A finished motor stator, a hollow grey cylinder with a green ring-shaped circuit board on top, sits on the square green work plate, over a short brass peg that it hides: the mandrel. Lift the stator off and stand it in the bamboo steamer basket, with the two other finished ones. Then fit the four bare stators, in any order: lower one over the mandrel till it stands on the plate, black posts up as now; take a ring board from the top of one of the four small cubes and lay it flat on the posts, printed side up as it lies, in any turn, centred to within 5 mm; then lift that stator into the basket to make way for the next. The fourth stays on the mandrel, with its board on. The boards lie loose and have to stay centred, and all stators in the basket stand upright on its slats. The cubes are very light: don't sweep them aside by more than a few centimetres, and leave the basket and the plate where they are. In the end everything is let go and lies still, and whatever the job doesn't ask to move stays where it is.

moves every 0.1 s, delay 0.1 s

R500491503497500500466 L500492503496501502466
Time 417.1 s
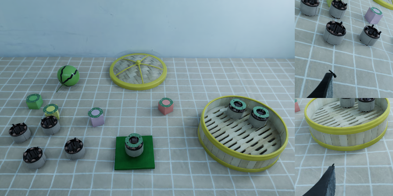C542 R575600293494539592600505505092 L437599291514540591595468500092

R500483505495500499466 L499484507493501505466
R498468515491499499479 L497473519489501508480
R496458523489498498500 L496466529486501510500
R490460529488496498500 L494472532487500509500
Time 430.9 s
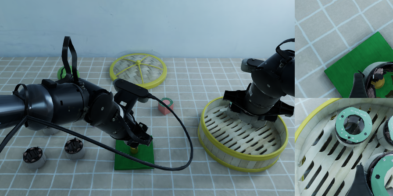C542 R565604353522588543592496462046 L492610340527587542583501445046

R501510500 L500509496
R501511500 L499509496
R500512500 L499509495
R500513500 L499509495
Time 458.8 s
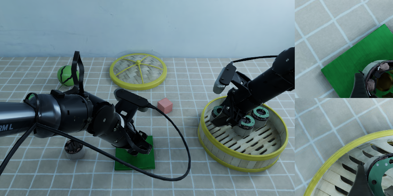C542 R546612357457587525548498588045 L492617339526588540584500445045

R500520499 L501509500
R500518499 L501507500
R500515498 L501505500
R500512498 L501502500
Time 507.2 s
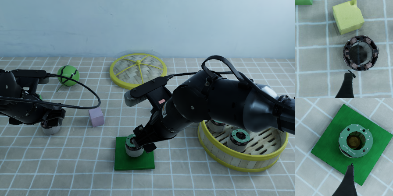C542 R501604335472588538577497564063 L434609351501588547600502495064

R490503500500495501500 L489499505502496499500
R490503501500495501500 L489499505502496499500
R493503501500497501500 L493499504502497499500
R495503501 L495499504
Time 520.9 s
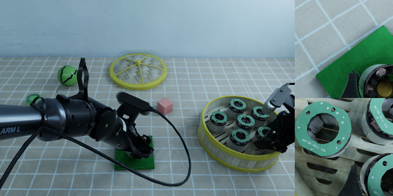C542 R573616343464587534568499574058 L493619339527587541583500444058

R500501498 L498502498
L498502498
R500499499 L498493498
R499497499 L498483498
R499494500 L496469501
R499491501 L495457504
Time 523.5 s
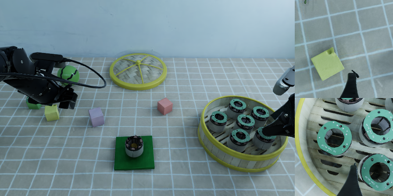C542 R574602342464587533567500574058 L437606366509587548598501481058

R506492499 L462504519499493500500
R506492499 L462504519500492499500
R505493499 L463504519500492499500
R505493499 L465504517499493499500
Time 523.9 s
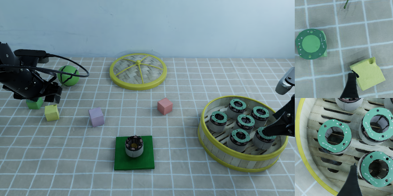C542 R574601341464587533568500574058 L425608373504587549600500490058

R505493500 L470503515499494499500
R505494500 L475503512499495499500
R504494500 L484502508499496500500
R504494500 L487502506499497500500
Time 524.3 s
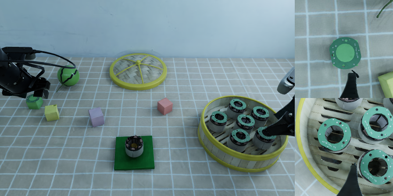C542 R575600341464587533568500574058 L417608376502587548600500495058

R504494500 L488502506499497500500
R504494500 L487502506499497500500
R503496500 L487503505499497500500
R502498500 L487503504499497500500
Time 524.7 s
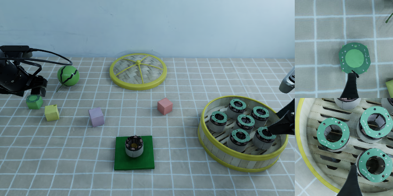C542 R576599341464587534568499574058 L415608378501588548600500497058

L488502504
R501499500 L489502504500497500500
L490502504
L492502503
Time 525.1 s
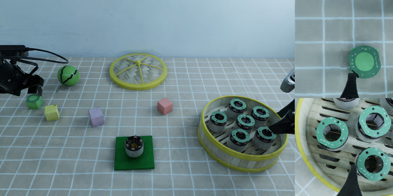C542 R576599341464587534568499574058 L413609379501588548600500499058

L494501502
L495501502
L496501501
L496501501
L496501501
L497500501
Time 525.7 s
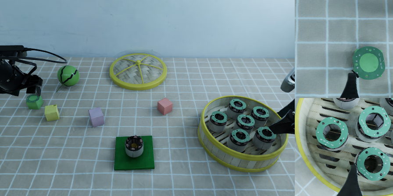C542 R576599341464587534568499574058 L411609379500587548600500499058

hold
hold
hold
hold
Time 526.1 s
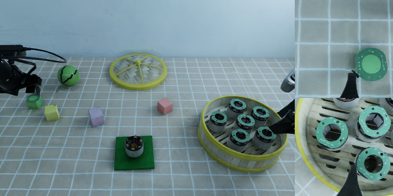C542 R576599341464587534568499574058 L411609380500588548600500500058

L500508505
L500514509
L500516510
L500515510
L500510510
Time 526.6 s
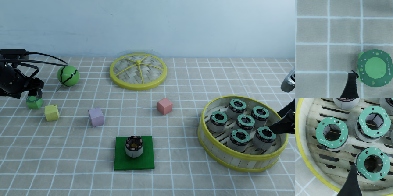C542 R576599341464587534568499574058 L411615382500589546600500500058

L500507509
L500505508
L500505508
L500505508
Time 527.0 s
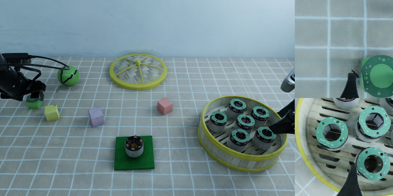C542 R576599341464587534568499574058 L410618383500589547600500500058

L501505508
L501503507
L501500505
L502498504
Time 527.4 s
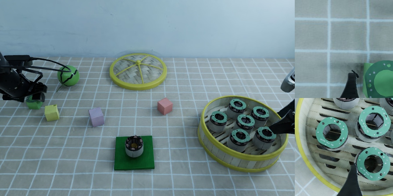C542 R576599341464587534568499574058 L410620384500589546600500501058

L502497504
L501498504
L502497504
L502498503
L502499502
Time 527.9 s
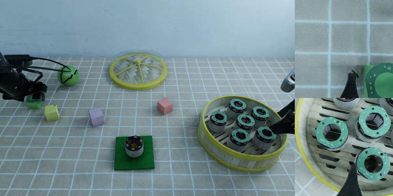C542 R576599341464587534568499574058 L410619385500588548600500501058

L502499501
hold
hold
hold
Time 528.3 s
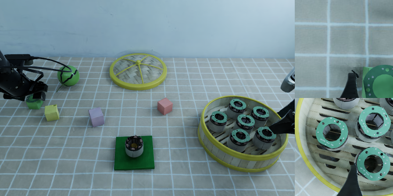C542 R576599341464587534568499574058 L410619385500588548600500500058

hold
L500500500499500499477
L500500500499500499477
L500501499499500500488
L500502497499500500495
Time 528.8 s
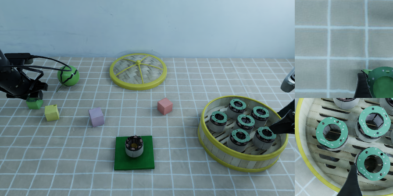C542 R576599341464587534568499574058 L410618386500587549600500500040

L500503497499500499495
L500503498499500499495
L500492497499500500505
L501482497
L511474491499503500500
L520466486501505500500
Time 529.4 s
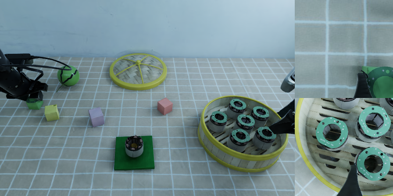C542 R576599341464587534568499574058 L412615383501589546600499499040

L530471482502507500500
L535482477502508501500
L537492475501509500500
L537495476502509500500
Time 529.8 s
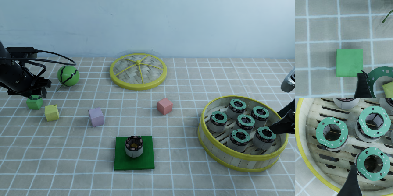C542 R576599341464587534568499574058 L421611376504589545600499492040

L536493478503508500500
L536492479503508500500
L536492479503508500500
L537492478503508500500
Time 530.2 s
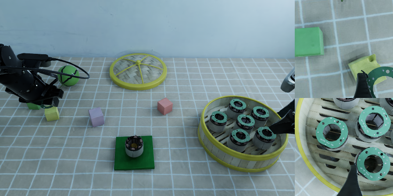C542 R576599341464587534568499574058 L433610368508589545599499483040

L537493478503508500500
L537493478503508499500
L536493478503508499500
L536493477503508499500
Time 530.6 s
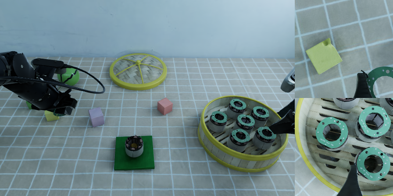C542 R576599341464587534568499574058 L446609358513589544596499472040

L536493477503508499500
L536494477503508499500
L536494478503507499500
L536494478502507499500
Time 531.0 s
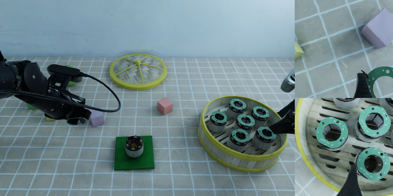C542 R576599341464587534568499574058 L458608350518589543593499463040

L535494477502507500500
L534494477502507500500
L534495477503507500500
L534495477503507499500
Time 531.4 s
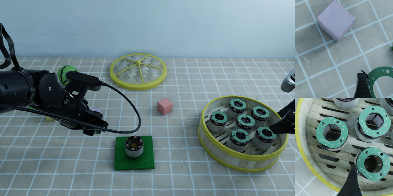C542 R576599341464587534568499574058 L469608342521589541590499456040

L523495485503505499500
L521495487502504499500
L520496488502504500500
L521496487502504500500
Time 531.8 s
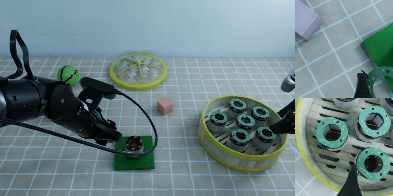C542 R576599341464587534568499574058 L478607336524588540587499450040

L514496491502503500500
L511496493502503499500
L510496493502502499500
L511496493502502499500
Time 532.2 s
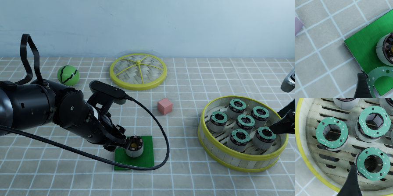C542 R576599341464587534568499574058 L482607333525589539585499448040

L510495494502502499500
L509496496502502499500
L508496496502502499500
L508496496502502499500
